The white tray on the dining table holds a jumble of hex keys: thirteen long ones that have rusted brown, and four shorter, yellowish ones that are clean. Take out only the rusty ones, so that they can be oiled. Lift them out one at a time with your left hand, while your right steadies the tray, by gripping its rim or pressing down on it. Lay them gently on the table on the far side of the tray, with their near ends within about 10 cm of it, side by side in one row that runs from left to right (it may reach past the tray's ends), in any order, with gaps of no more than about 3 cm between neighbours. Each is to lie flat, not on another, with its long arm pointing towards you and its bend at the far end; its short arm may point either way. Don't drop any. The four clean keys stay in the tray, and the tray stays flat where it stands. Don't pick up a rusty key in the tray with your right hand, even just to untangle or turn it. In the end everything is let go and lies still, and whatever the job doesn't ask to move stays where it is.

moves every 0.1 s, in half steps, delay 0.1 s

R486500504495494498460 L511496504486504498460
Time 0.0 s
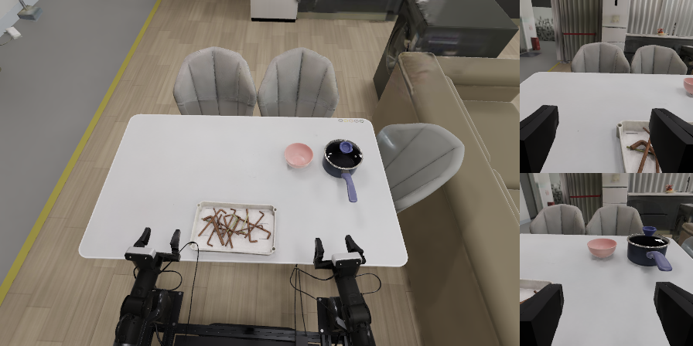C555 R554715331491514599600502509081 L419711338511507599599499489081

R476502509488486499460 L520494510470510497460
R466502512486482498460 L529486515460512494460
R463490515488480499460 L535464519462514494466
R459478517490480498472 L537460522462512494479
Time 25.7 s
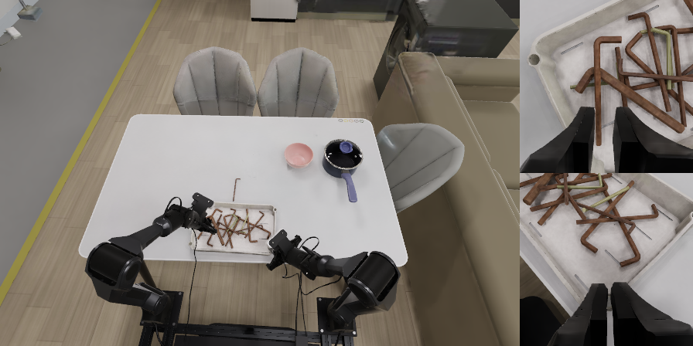C555 R507750336453572550573500569002 L445746358515594530585504447015

L502532508
L502534508
L501538506
L500538504
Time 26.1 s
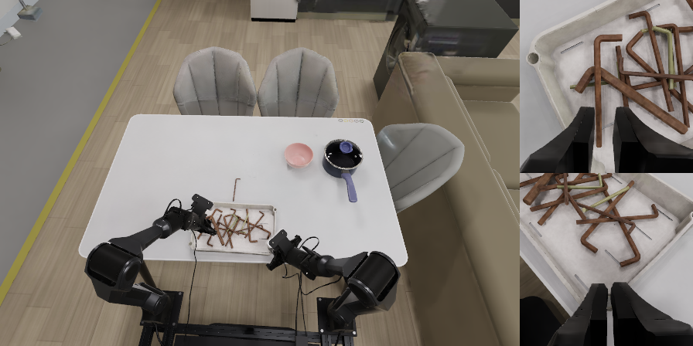C555 R507750336453572550573500569002 L445747358515593532585504447015

L500534504
L501528506
L503526505
L503524505
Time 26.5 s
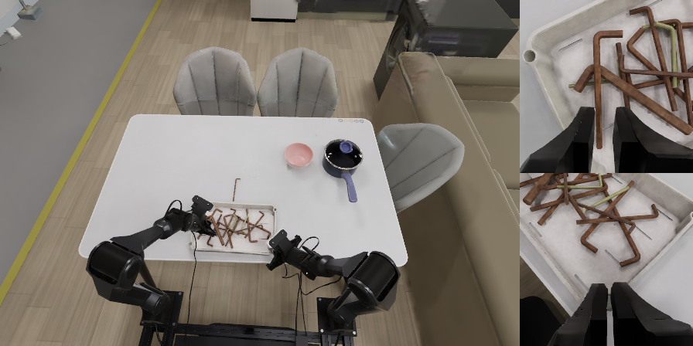C555 R507750336453572550573500569002 L445748358515593532584505446015

L503524505
L503524505
L503518505
L502510504
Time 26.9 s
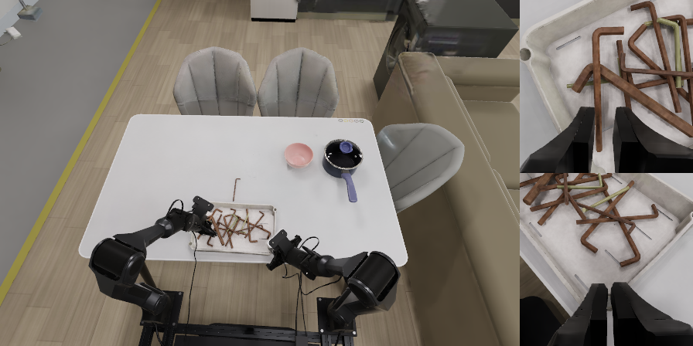C555 R507750336453572550573500569002 L445751358515594531584505446015

L502504504
hold
hold
hold
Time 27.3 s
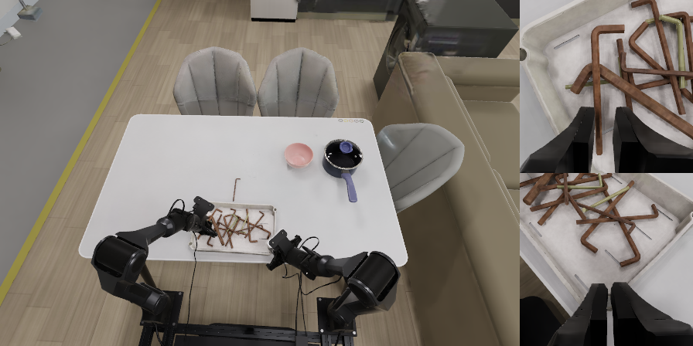C555 R507750336453572550573500569002 L445752358514594531584505446015

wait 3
L496496500502496499500
L488494499505492497500
L485492496507488497500
L482492495507486497500
L487494495504492498500
L492496497
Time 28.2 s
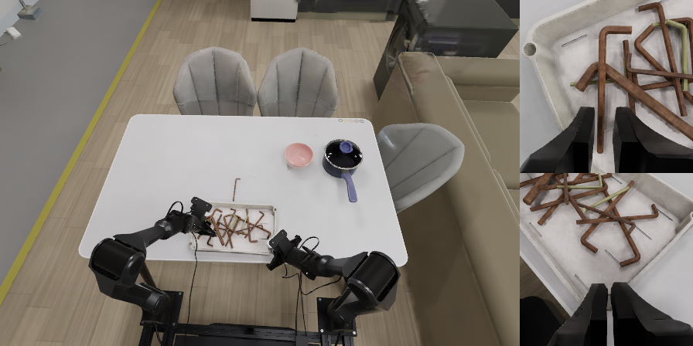C555 R507750336453572550573500569002 L443751358514593534587505451015

L494496496
L494496496
L494498496
L496500497
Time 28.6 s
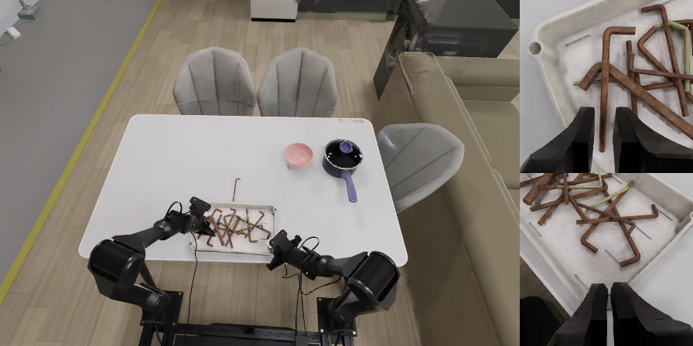C555 R507750336453572550573500569002 L443751358514593534587505452015

hold
hold
L502512504
L503522507
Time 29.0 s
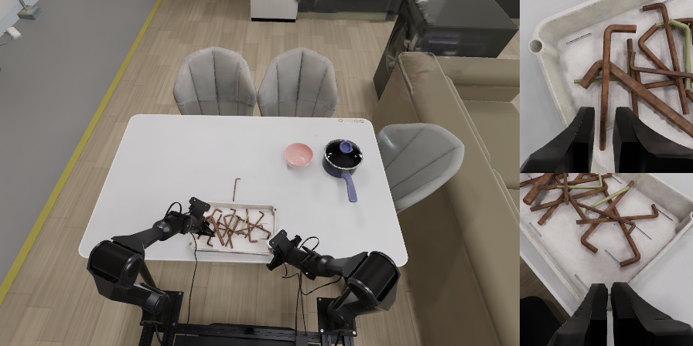C555 R507750336453572550573500569002 L442751358514593535587505452015

L503522507
L503524507
L503524507
L503524507
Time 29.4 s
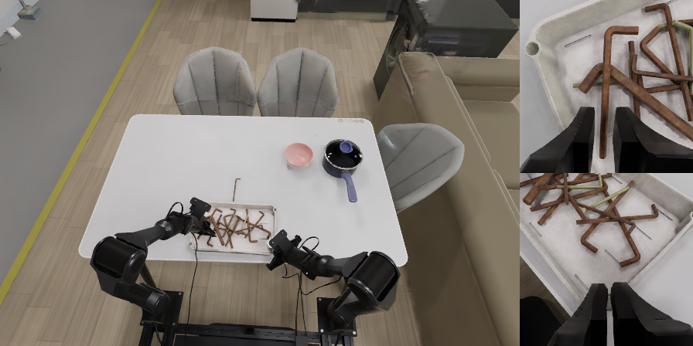C555 R507750336453572550573500569002 L443753359514592535587505452015

L503524505
L503524505
L503520505
L502518504
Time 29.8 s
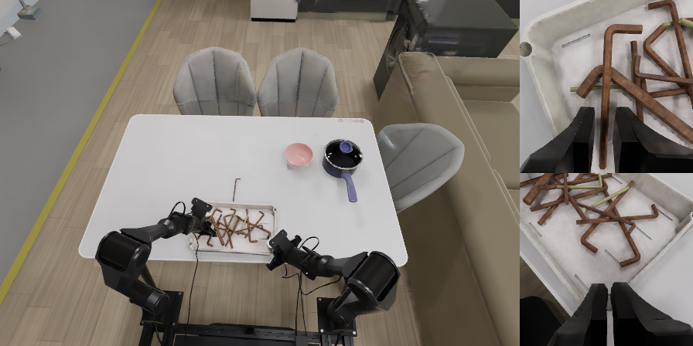C555 R507750336453572550573500569002 L443756360514592535587505452015

L502516504
L501512502
L500508500
L500506500
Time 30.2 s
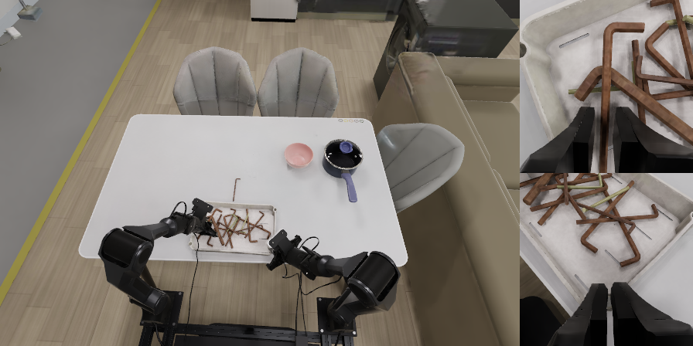C555 R507750336453572550573500569002 L443757361514592535587505451015

L500506500
L502506499
L502506499
L500504500
L501502502
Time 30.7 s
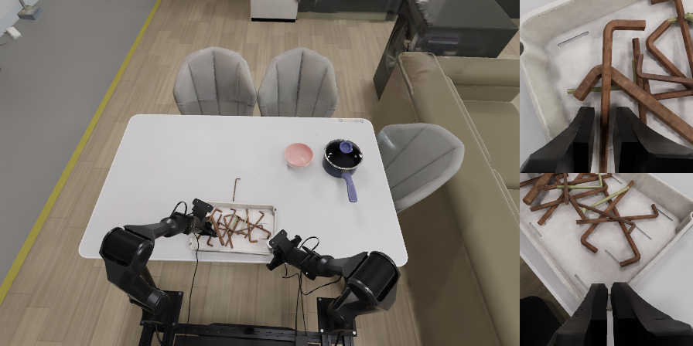C555 R507750336453572550573500569002 L443758361514593535587505451015

L500500500
hold
L500498500500500500485
L500498500500500500485
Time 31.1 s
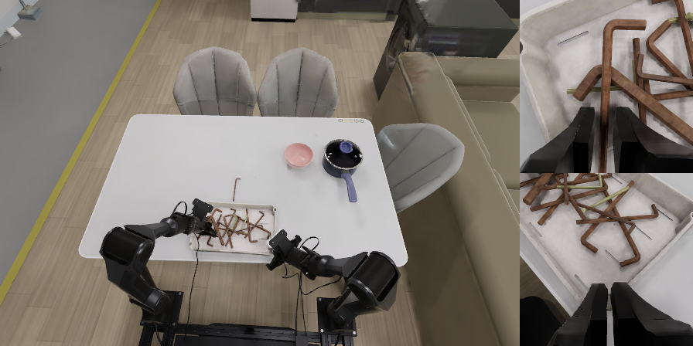C555 R507750336453572550573500569002 L443758361514593535587505452011

L500498500500500500495
L500500500500500500495
L500500500500500500495
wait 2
L500488500
L500478500
L500458500
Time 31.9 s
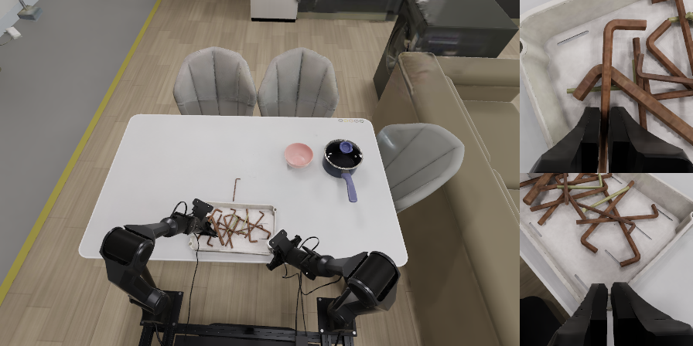C555 R507750336453572550573500569002 L443758360514593534587505451006

L502442504
L503434505
L500434504
L499454503
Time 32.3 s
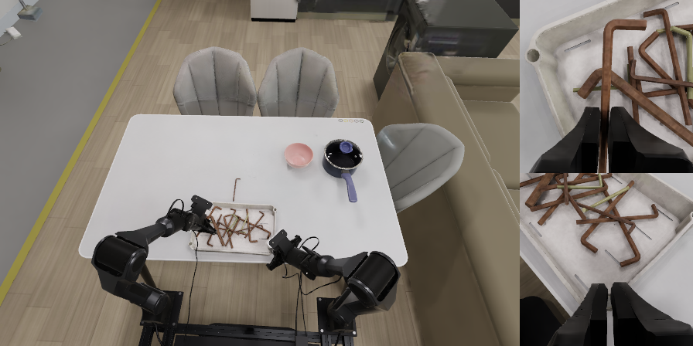C555 R507750336453572550573500569002 L444750360514593534587504451006

L499472503
L499486503
L500490504
L501490506
